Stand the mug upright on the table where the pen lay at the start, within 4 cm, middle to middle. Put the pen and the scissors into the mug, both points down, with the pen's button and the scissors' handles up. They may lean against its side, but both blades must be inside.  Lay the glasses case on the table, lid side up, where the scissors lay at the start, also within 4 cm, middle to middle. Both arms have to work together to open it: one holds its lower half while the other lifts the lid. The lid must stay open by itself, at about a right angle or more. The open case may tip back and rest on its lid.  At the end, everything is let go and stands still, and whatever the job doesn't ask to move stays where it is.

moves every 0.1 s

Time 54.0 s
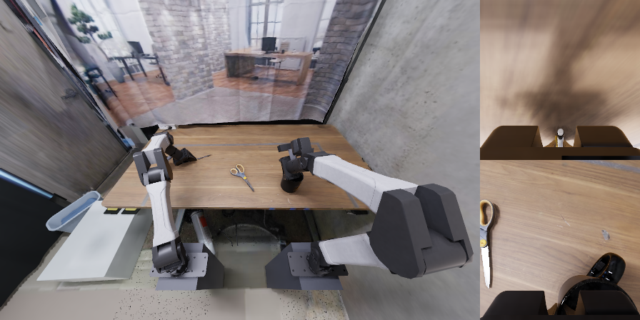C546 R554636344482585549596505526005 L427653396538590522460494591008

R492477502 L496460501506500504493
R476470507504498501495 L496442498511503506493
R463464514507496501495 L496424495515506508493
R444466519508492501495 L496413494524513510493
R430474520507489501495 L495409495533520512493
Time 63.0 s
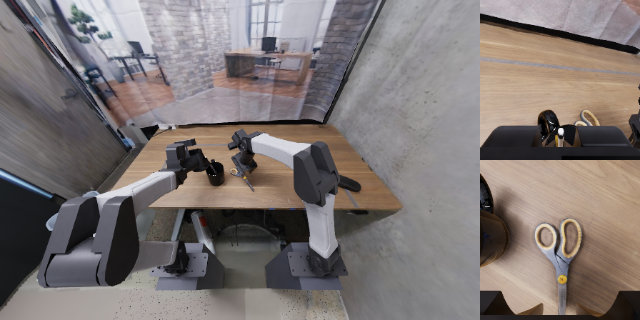C546 R508640354483596521587504550043 L454626363536543582591466477008

R499497501 L500500499499500500529
R499497501 L500500499499500500526
R500497501
R500498501
hold
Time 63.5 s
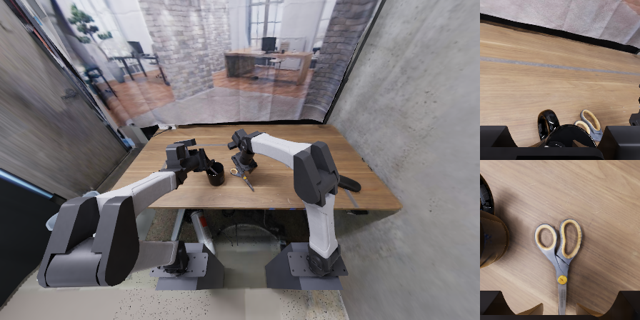C546 R508640354483596522587504550043 L454626363536544582591466477036

hold
hold
R500502500498500500500 L499494494
R500505500497500498500 L499489488500501501500
R497515506494500497500 L495491475498504504500
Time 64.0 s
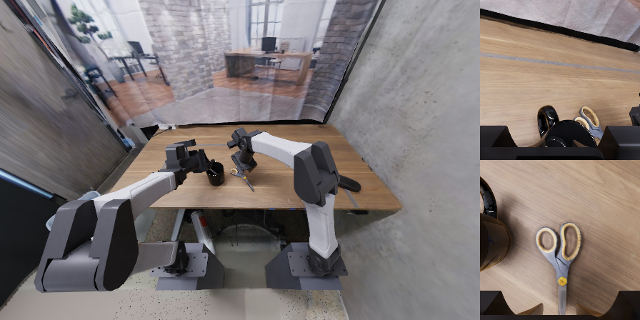C546 R507638356482596523587505550043 L454625360537546581591466478036

R496528510491501495500 L491494464495506507500
R494541514490501494500 L484498457492511513500
R495545514489502494500 L476501454489514519500
R499539509491502495500 L468494463490518523500
R501531506493502497500 L464484472493522526500
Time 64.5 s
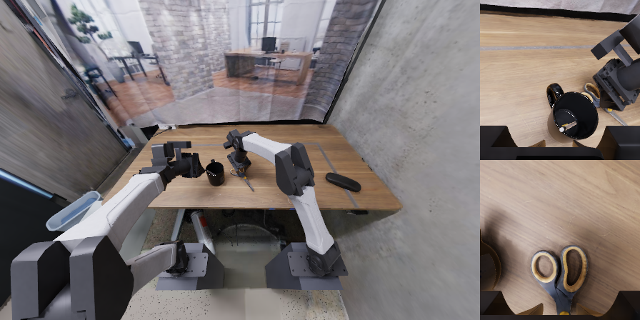C546 R502648364485597518587504549043 L445620349535558573594481470036

R505525499494501498500 L466480482496521523500
R505522496495501498500 L472484487497520520500
R505520495495501498500 L483496489496516513500
R505521494495501498500 L491503491496512508500
R505520494495501498500 L497503493497508504500
